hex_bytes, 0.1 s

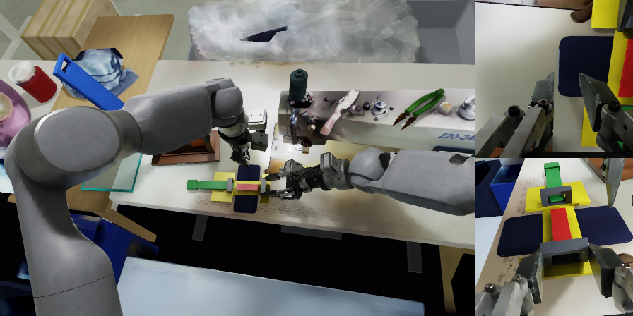R -65 851 334, -88 47 10, 11 0 99, 42. L -108 834 409, 7 100 -1, -11 0 -99, 24. Camera 870, -15 88 45, 99 16 0

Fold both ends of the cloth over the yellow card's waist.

800800800800800800FFF7FA80782F800800800BB7
